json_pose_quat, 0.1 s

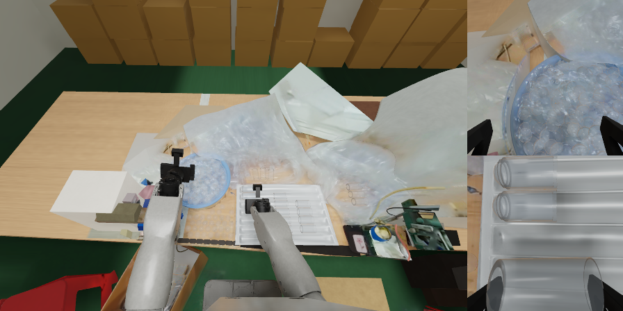R 497 -52 116, 42 2 -91, 1 -100 -1, 69. L 590 296 341, 77 10 -63, 0 -99 -15, 89. Base. Camera 159 59 1064, 56 0 -83, 0 -100 0
{"right": {"position": [0.497, -0.052, 0.116], "rotation": [0.008, -0.976, -0.005, -0.217], "gripper": 0.069}, "left": {"position": [0.590, 0.296, 0.341], "rotation": [0.068, -0.901, 0.030, -0.427], "gripper": 0.089}, "base": [0.000, 0.000, 0.000]}

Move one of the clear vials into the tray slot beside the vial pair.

{"right": {"position": [0.508, -0.048, 0.109], "rotation": [0.004, -0.976, -0.004, -0.217], "gripper": 0.059}}
